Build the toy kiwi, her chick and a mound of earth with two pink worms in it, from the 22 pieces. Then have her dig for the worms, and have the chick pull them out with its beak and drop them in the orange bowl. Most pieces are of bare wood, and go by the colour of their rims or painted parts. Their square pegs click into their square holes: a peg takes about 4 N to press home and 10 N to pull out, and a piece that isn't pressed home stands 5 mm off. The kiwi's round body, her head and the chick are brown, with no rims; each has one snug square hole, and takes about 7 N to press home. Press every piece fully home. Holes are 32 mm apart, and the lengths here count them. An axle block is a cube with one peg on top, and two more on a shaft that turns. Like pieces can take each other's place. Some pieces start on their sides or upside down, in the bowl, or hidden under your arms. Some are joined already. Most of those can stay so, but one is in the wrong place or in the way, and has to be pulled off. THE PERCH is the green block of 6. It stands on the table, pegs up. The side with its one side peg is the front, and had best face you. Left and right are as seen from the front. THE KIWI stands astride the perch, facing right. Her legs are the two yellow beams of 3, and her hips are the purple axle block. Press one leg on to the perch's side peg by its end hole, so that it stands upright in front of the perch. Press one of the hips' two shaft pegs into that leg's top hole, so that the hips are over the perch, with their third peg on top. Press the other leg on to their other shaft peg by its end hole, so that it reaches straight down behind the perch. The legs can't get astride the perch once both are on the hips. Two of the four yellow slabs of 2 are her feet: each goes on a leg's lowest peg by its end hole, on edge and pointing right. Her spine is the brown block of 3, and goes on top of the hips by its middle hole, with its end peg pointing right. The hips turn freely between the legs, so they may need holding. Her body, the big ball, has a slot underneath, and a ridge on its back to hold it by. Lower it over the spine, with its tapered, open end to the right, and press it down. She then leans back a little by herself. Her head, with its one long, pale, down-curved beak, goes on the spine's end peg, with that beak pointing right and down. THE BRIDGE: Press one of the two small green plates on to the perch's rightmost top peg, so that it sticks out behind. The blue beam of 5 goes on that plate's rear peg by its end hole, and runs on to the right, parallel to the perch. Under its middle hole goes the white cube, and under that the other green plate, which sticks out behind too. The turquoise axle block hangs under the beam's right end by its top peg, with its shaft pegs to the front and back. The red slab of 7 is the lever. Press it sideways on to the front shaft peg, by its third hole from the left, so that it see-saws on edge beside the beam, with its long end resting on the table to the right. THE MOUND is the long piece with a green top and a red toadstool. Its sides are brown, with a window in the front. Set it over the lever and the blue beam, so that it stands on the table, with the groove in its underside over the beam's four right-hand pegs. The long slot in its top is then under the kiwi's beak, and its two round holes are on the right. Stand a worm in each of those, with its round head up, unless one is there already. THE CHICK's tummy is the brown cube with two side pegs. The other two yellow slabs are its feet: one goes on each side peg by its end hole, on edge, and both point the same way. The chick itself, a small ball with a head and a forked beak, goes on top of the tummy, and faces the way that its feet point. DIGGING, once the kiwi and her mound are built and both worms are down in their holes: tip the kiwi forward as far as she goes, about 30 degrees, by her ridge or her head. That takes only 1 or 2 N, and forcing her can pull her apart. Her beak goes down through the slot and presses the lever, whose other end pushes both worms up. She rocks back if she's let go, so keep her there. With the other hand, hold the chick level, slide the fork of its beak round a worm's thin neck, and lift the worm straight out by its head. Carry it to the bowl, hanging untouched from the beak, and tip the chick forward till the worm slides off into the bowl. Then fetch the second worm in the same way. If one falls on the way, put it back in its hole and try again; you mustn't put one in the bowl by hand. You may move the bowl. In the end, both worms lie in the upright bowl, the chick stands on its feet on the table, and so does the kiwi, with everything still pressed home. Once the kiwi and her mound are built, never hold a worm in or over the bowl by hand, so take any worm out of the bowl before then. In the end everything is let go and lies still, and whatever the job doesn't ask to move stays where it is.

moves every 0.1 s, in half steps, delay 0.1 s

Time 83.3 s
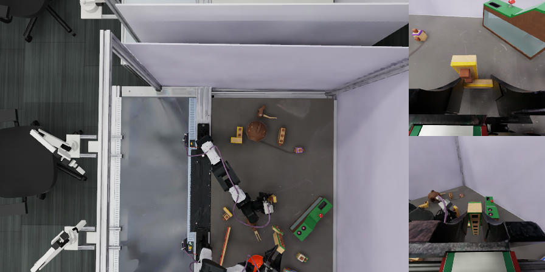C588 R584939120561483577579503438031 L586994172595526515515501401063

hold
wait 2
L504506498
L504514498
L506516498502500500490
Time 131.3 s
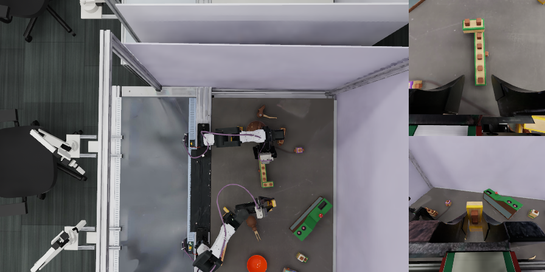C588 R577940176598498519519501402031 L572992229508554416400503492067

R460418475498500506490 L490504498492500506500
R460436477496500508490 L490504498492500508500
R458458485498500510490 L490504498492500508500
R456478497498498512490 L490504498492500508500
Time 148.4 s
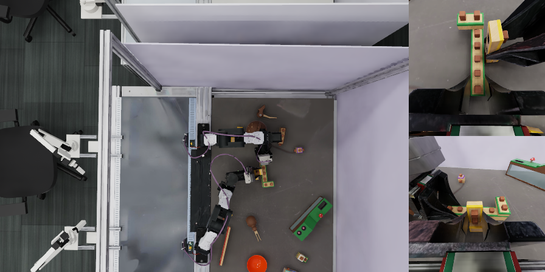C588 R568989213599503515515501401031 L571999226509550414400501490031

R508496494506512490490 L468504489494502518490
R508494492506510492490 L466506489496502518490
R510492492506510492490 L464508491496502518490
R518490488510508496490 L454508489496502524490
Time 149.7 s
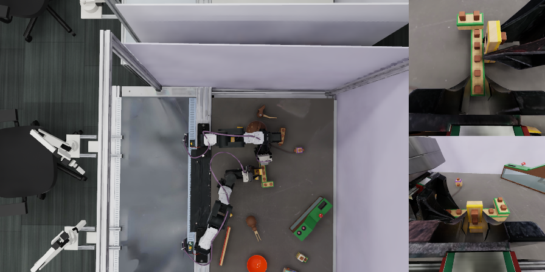C588 R568988213600496509509500400031 L570999225508550414400499490031

R534482483512506498490 L426512481495504540490
R534482481518506498490 L426512481495504540490
R528486485514504500490 L442510485497502530490
R522490488512502500490 L456508489496502524490
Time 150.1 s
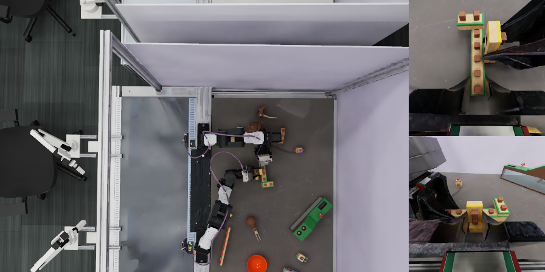C588 R568988213600496509509500400031 L570999225508550414400499490031

R518494492510502500490 L466508491498502518490
R516494492508502500490 L470508491498502516490
R514496494508500500490 L478506492498502512490
R512498494506500500490 L484504494498502510490
R510498496506500502490 L490504494498500506490
R508500496 L494502496500500504490
R506502498 L500500498500500500490
R504504498504498502490 L506500498500500498490
R504504498 L506500498
R504504498 L506500498
R504502498 L506500498
R504504498 L506500498
R502504498 L506500498
R502504498 L506500498
R502504498 L506500500
R504502498 L506500498
R504504498 L506500500
R502504500 L506500500
R504504498 L506500500
R504504498 L506500498
R504504498 L506500498
R504504498 L506500500
R504504498 L506500500
R502504500 L506500500
R502504500 L506500498
R502502496 L510502506504500496490
R502502494502500502490 L514506510506498494490
R502500492502502502490 L518508514508498492490
R502500490 L520510520512496492490
R502500488500504502490 L522514524514496492490
R502500486 L525516528516494490490
R500498484 L527518529516494490490
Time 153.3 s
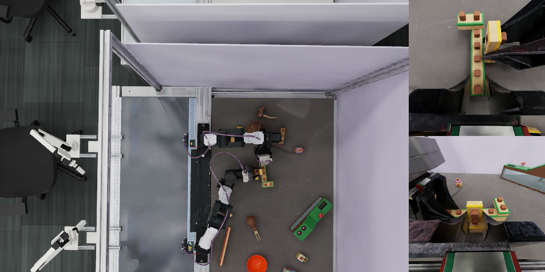C588 R568988213600496508509501400031 L570999225508550414401499490031

R500498486 L527518529516494490490
R502498484 L527516527516494490490
R502498484 L527516529516494490490
R502500484 L527516527516494490490
R500498484 L527516527516494490490
R500500484 L527518529516494490490
R502498484 L527516529516494490490
R502498484 L527518527516494490490
R502500484 L527518527516494490490
R500498486 L527516529516494490490
R500498486 L527516529516494490490
R500498486 L527518527516494490490
R502498484 L527518527516494490490
R502498484 L527518527516494490490
R500500486 L527516529516494490490
R500498486 L527516529516494490490
R500498486 L525516528516496490490
R502498486 L524516526516496490490
R500500486 L524516526516496490490
R500498486 L524516526516496490490
R500498486 L524516526516496490490
R500498486 L524516526516496490490
R500500486 L524516524516496490490
R500498486 L524516524516496490490
R500498486 L522514522514496492490
R500498486500506502490 L522514522514496492490
R500500486500506502490 L522514522514496490490
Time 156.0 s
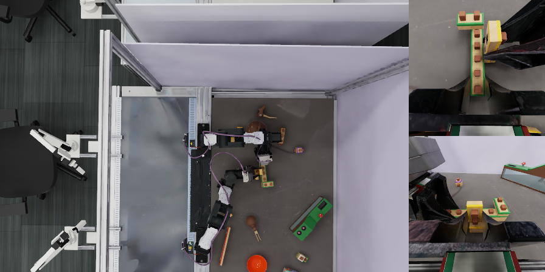C588 R568988213600496509509501400031 L570999225508550414401499490031

R502500492500504500538 L510506512508498496537
R502500498500500500538 L500500500500500500537
R502500498500500500535 L500500500500500500534
L492494494494502504500
R494498502 L492494494494502504500
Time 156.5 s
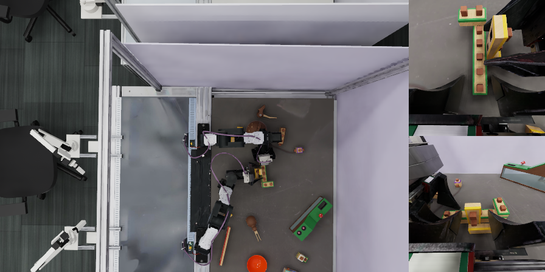C588 R569988212600496508508503400067 L572999227510552415401502489067

R494500502 L490494494494500504500
R494498502 L490494494494500506500
R494498502 L490494494494502506500
R486492502 L490494494494502506500
R480486500 L490494494494502506500
R468470497494500500500 L490494494494500506500
R460452493492500500500 L490494494494500506500
R456422489488502500500 L490494494494502506500
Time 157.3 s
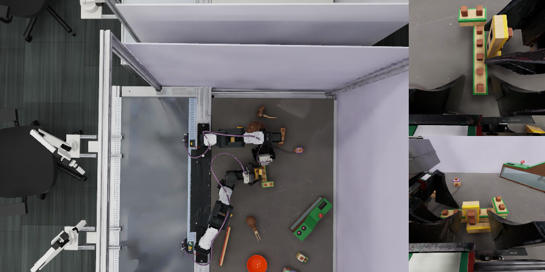C588 R568989211600497508508502400067 L572999227510552415401502489067

R454400487484502502500 L490494494494502506500
R464396475474504504500 L490494494494502506500
R473404461464506507500 L490494494494500506500
R481438464462504509500 L490494494494500506500
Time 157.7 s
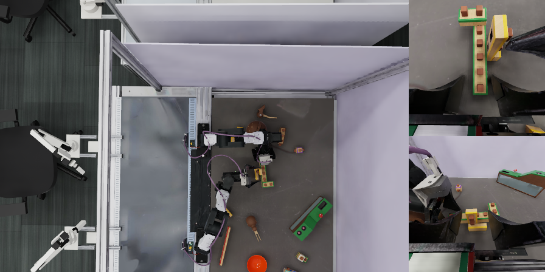C588 R564975209600497507507502400067 L572999227510552415401502489067

R481452456456504509500 L490492496494500504500
R481458448450504511500 L490490498494502504500
R481466450452504511500 L490488498494502504500
R493454440454504511500 L490478504494500504500
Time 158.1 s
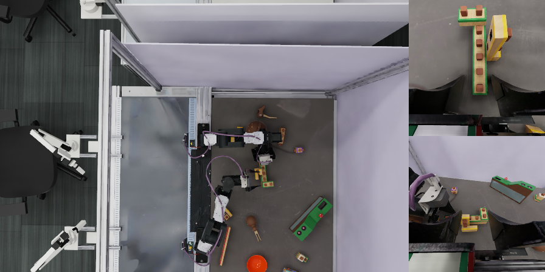C588 R563965204600501505505490401067 L571999227510552415401501489067

R505452432452506511500 L494466510
R507470438454504511500 L496464510
R525480434452504511500 L498448506498502502500
R539490431450504513500 L496436500498504504500
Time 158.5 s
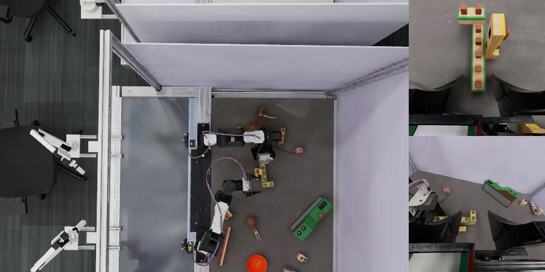C588 R563956196600504502503478403067 L571999228509553415401498488067

R541496435452502513500 L496430498500504506500
R547494433454502515500 L490426488504504510500
R549488437456500515500 L482430478508506516500
R553486437458498517500 L477428470512506522500
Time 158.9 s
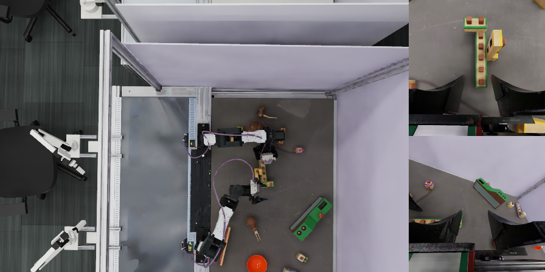C588 R572957185599511496501460408067 L573992229507555417401496489067

R539482455468496513500 L475444470508504520500
R537474455470496513500 L467440465512502524500
R537468455472496513500 L461438461517500528500
R547462443470496515500 L463422453521500530500
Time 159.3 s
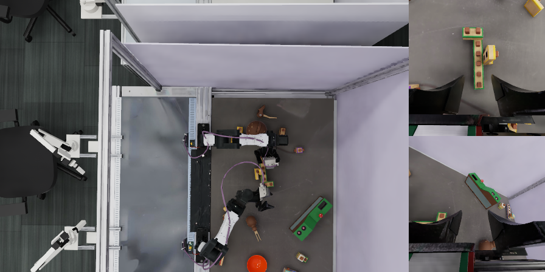C588 R579959176598517493502448414067 L572986225501559419401490491067

R537462455478496510500 L469432461514500522500
R535464447476498512500 L457436465516496524500
R529468445476496514500 L449442467521494528500
R533468437472496517500 L447434459525496528500
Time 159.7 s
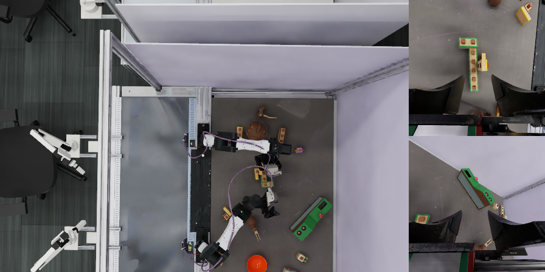C588 R586958167597523489505441420067 L569978218495566425402482491067

R527466449478496512500 L457440463518498520500
R523464450480496510500 L455452471518494520500
R515466460482494510500 L456468481518492520500
R513466462484494510500 L460470479518492518500
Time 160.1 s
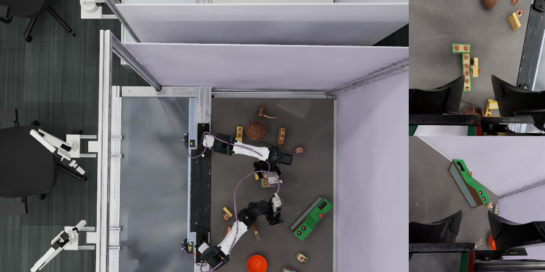C588 R591958157594530485510434426067 L565972212488573432404473488067

R513464466486494508500 L466468475514496512500
R513462468488496506500 L470470479512496510500
R510462478490496504500 L474474487510496508500
R506462486492496504500 L478478488508496508500
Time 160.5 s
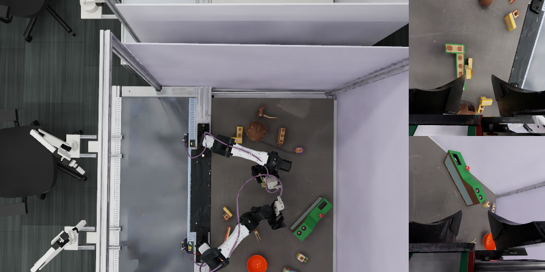C588 R593958151593534484513431429067 L562970209486576437406470485067

R506462488492496502500 L480480488506496506500
R506462486492496500500 L482482488506498506500
R506462482492496500500 L482484486506498506500
R506460482492496500500 L482482486506498504500
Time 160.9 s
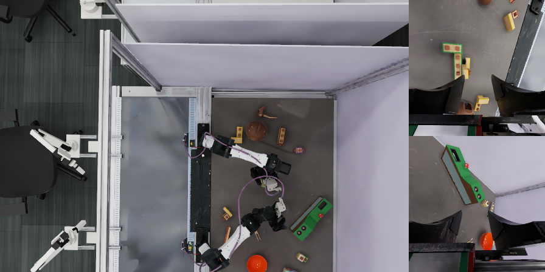C588 R594958149591537483515430430067 L560969207485578439407469482067

R504460486494496500500 L484486488506500504500
R502460494496496498500 L486488492
R502460500496496496500 L488488494
R502458504498496496500 L490490496
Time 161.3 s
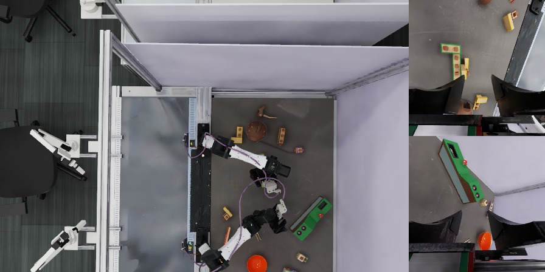C588 R594958146591538482517429432067 L559968206485580441407469481067

R502458504498496494500 L490492496
R502458502498496494500 L490492496
R502458502498496494500 L490492496
R502458502498498494500 L490492494
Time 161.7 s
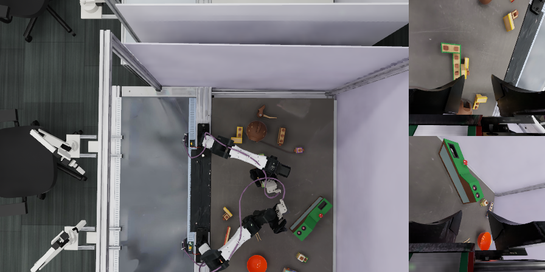C588 R594958146591539483518429432067 L559968206485580442407469481067

R502460502498498494500 L490492494
R502460502498498494500 L490492494
R502460502498498494500 L490492494
R502460502498498494500 L490492494
R502460502498498494500 L490492496
R500462502498498494500 L494492498
R500472502 L496494500
R498486500 L498496500
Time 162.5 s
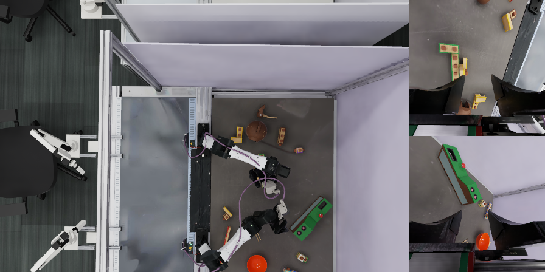C588 R595954147592537484516429432067 L558967206484580442407468481067

hold
hold
hold
hold
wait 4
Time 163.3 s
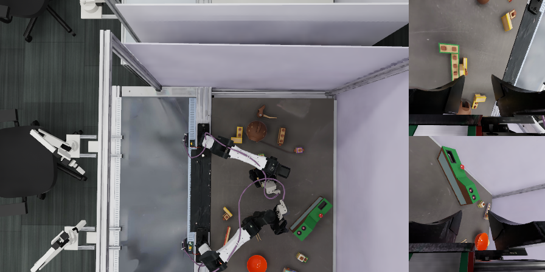C588 R595953146592536484516428433067 L558967206484580442407468481067

R504502482498502504500 L494498490504498502500
R507502468494502508500 L488498480508496504500
R509500440490502514500 L477498464516494506500
R510498420488502520500 L471500453524492506500
R508498418490500522500 L471504455526488507500
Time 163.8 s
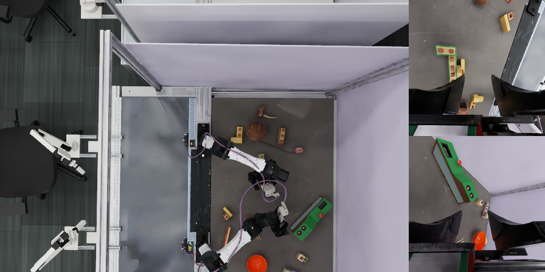C588 R595953141590539480517426435067 L556966202483582445408467480067

R502496420492498524500 L471508455530484505500
R495498422493494526500 L471514459532480507500
R490504420493494528500 L471518457534478505500
R491506444494494522500 L483520470526482506500
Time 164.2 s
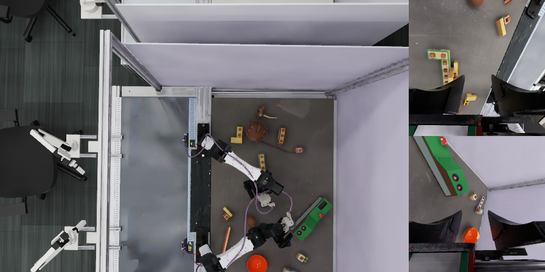C588 R597952126585546474522425438067 L549964193484587454409469474067

R487506444496494524500 L481520470526480502500
R483506444496492526500 L479518468526478500500
R477504428499494528500 L473514457530478497500
R481502442500494522500 L477514460522484498500
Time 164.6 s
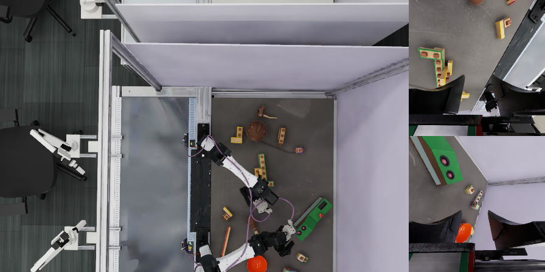C588 R595952114578556471531426441067 L543964186487592463411473464067

R473502443500494522500 L479522462522480496500
R469504447502492524500 L479530468522476494500
R463506435503494528500 L473532459524474492500
R471504451504496522500 L481530462518482492500
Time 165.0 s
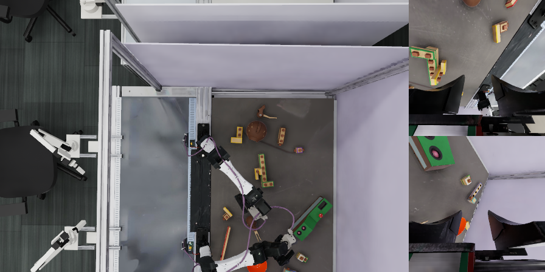C588 R592952104573562470537428441067 L538964181490595470413477457067

R469510451504496524500 L483542454514480490500
R465522455507494528500 L487550452512478486500
R461528449507494532500 L483558446512476484500
R461536445509496534500 L471578445512478484500
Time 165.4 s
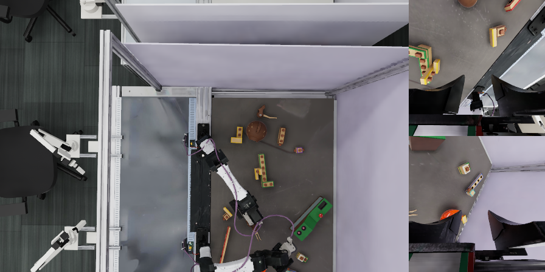C588 R588952094565569469543432440067 L532966175496597475415483450067

R463544451509496536500 L469592447512476484500
R467554461511494538500 L473598451512474484500
R476552476511492532500 L491578460508478484500
R476570476513494536500 L489576460504478484500
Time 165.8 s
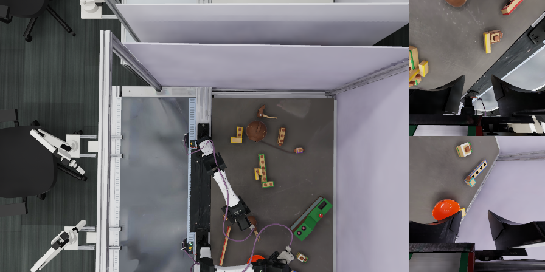C588 R582954083554578469551440438067 L523976167502598480418490443067

R473582473515494540500 L483580464502478482500
R473582469517496540500 L477582464502480482500
R465588461519498544500 L473578467502482482500
R457588463523498546500 L481568466498482482500
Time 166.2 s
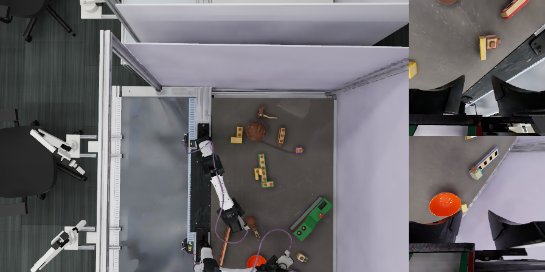C588 R579961077543585471558449436067 L518983164508598481421495439067

R461578473523498540500 L494560476500482484500
R453578473527498541500 L504550484500486488500
R448580475531498543500 L512540490502490490500
R452572483529498537500 L514536496502492490500
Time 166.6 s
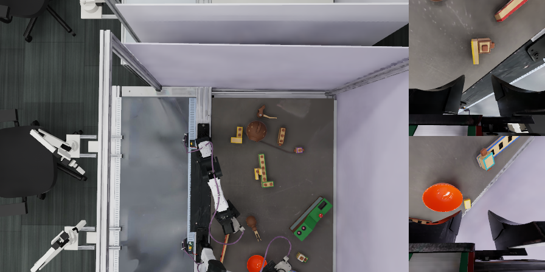C588 R574969070528593476563463432067 L514987160513597480424496435067

R444576481533500539500 L514536500504494492500
R436578483537500539500 L512536502506496492500
R450564493531500531500 L510532502506496494500
R452564489531500529500 L510532502506496494500
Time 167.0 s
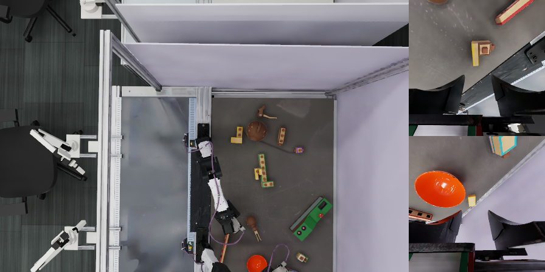C588 R567976063514598485565479427067 L514988159514597479425497434067

R458562493528500525500 L510532502506498494500
R468552501526498519500 L512532502506498494500
R472556495522500518500 L510532502506498494500
R478554494520498514500 L510532502506498494500
